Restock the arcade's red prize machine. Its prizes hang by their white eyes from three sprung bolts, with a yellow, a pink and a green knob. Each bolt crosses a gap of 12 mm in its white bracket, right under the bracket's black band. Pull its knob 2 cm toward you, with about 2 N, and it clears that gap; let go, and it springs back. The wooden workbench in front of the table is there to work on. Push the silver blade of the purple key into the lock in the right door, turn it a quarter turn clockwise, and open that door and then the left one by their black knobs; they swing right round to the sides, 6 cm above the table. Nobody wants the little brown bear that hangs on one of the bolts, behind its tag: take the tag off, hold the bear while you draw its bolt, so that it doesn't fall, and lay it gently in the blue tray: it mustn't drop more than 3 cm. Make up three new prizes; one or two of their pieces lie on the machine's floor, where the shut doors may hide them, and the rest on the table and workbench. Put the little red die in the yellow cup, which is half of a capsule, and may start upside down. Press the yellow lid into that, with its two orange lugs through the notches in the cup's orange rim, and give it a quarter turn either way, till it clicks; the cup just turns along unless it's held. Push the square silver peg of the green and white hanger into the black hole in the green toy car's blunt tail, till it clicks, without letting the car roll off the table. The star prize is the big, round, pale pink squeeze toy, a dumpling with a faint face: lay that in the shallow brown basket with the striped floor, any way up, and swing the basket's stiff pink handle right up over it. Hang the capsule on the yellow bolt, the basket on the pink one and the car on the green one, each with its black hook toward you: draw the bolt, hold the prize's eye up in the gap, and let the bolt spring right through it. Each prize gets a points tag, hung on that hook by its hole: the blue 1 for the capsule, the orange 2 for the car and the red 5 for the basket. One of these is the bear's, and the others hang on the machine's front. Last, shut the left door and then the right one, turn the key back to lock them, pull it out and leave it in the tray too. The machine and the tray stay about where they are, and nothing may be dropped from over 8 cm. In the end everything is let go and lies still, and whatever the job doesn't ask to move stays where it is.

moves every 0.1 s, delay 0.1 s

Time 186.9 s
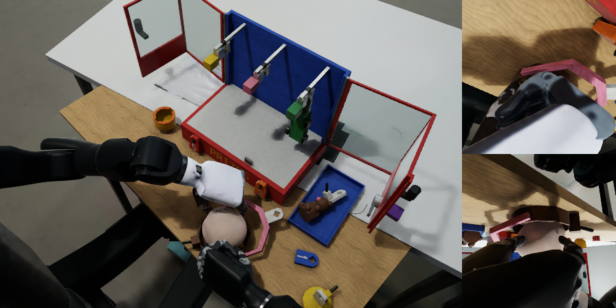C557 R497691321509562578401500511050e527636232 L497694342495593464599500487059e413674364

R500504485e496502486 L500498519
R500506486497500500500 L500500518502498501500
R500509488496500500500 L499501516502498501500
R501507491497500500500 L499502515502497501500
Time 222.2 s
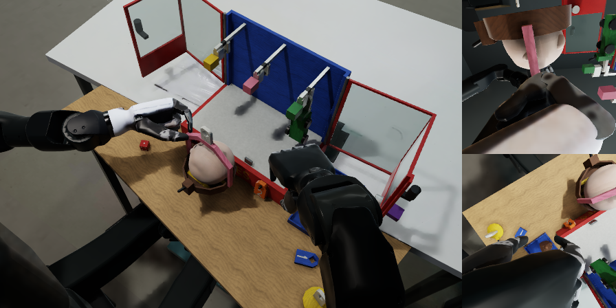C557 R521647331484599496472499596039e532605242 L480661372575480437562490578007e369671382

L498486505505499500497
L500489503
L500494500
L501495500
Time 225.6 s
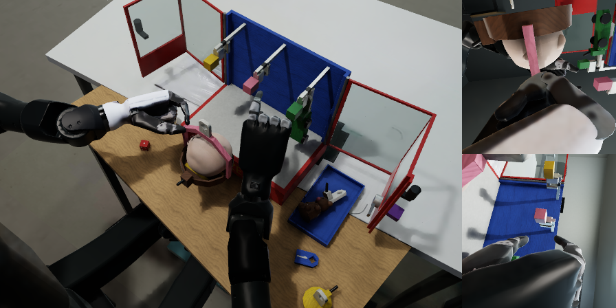C557 R514642374504519598495402519039e506669267 L479657373577484438560487579007e369664388

R493500508509504502500e468520518
R492501509508504502500e465521519
R491504508508503504500
R490503506507503503500
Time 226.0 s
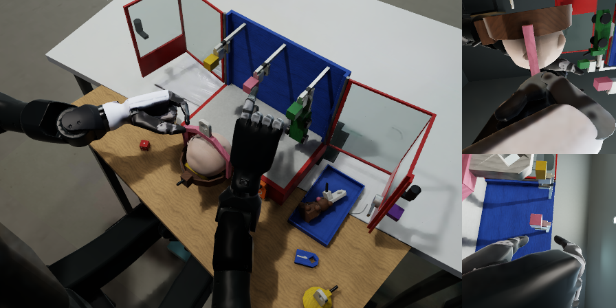C557 R512641376510507599496400508039e496675274 L479657373577484438560487579007e369664388

R491502506506504502500
R492501505506505502500e470511515
R494501504504503502500e473510512
R496502502502500504500
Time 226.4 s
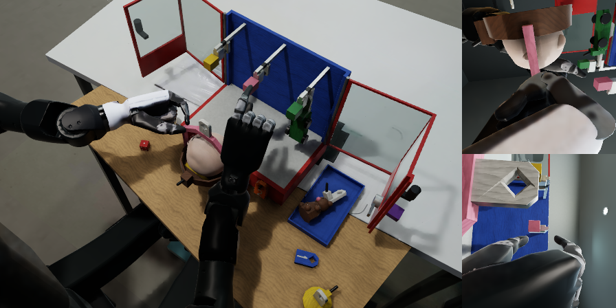C557 R510642378516499599497400500039e489678279 L479657373577484438560487579007e369664388

R497502501
hold
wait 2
R509494493
R518488486
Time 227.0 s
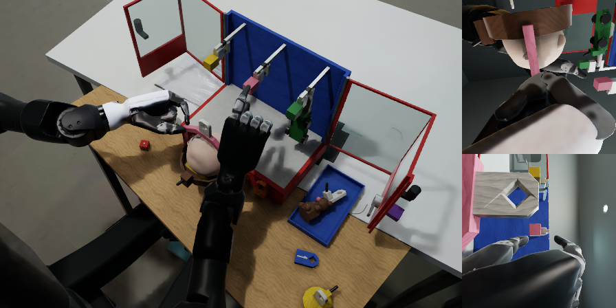C557 R509642378515499599500400499039e486679279 L479657373577484438560487579007e369663388

R525483481
R525483480e510500486 Le501484511
R515489487e502502493 L509500509e508478515
R506497494 L518499519
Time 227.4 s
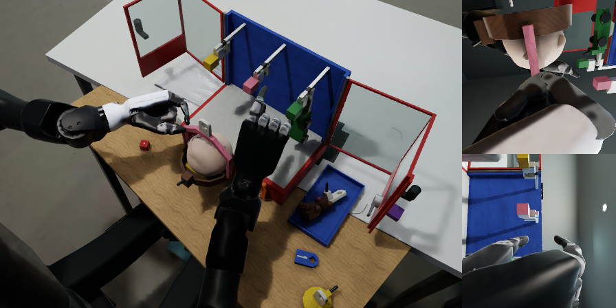C557 R517636372516499599500400499039e489679275 L479657373577482439560488579007e370661390

L525498526
L528499525
R498500501 L519499514e517483509
R498500501 L516502511e515484508
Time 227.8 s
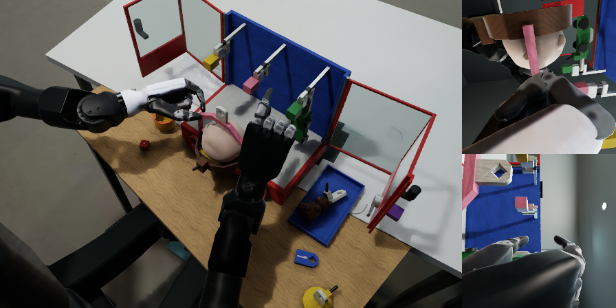C557 R518636371516499599500400499039e489679274 L487658383577484439560487579007e376657393

L517507514
Re493503503 L518512521
Re493503503 L518514518
L518510515
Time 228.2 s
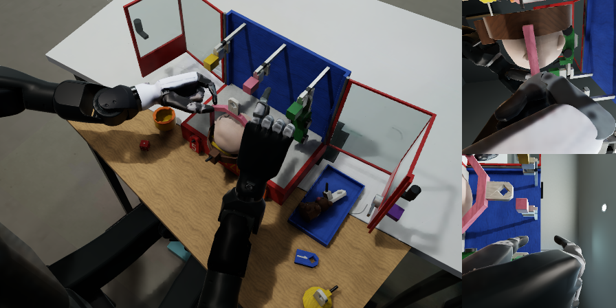C557 R517636371516499599499400499039e489680275 L493661390577484439560487579007e381654394

L518506515
L517505517
L516503517
L511501510
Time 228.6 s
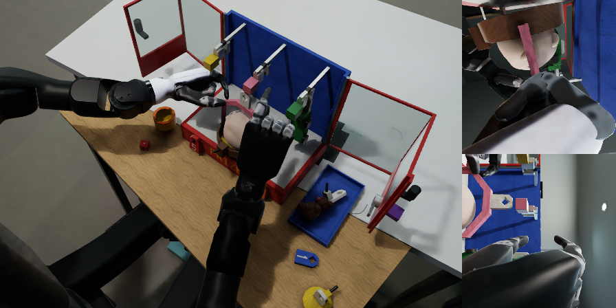C557 R517636371516499599500400499039e488680275 L500663396577483438560487579003e387654393

L509501508
L509503508
L508504509
L507503507
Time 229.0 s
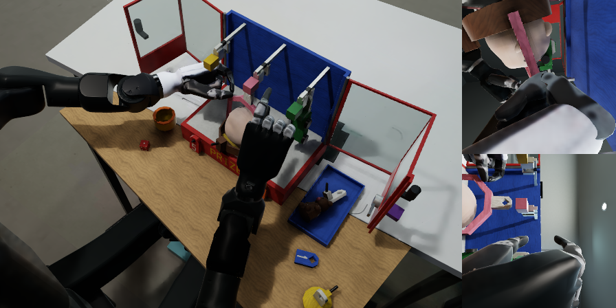C557 R517636371516499599500400499039e488680275 L503662400577483438560486579000e391653393

L504503503
L505501501
L505500502
L506499503
